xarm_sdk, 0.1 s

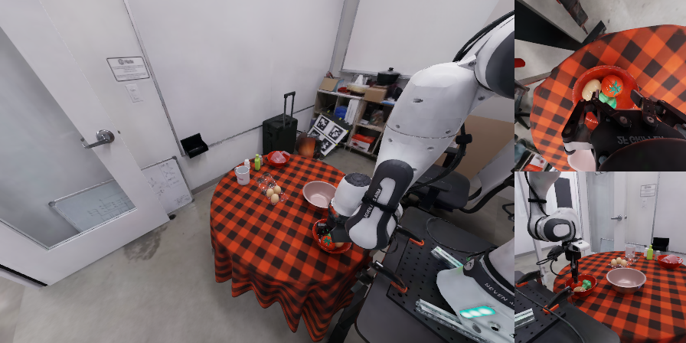R 368 48 67, 1 -1 -100, 69 72 0, 71. Camera 290 520 748, 58 -52 -63, -68 -73 -3
arm.set_servo_cartesian([367.7, 48.0, 66.9, 180.0, 0.8, 136.3])
arm.set_gripper_position(719)

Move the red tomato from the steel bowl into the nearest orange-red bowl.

arm.set_servo_cartesian([358.9, 50.7, 142.6, 180.5, -0.3, 136.8])
arm.set_gripper_position(845)
